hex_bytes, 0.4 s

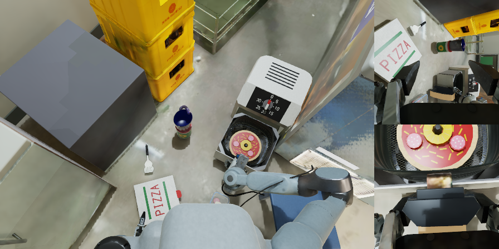R 247 1326 302, 20 90 39, 88 1 -48, 76. L -193 1138 37, 8 47 88, 24 -86 44, 79. Camera 1449, -1 93 37, 100 1 0

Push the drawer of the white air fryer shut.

8008017457EA91D8003FB800800800800800800366
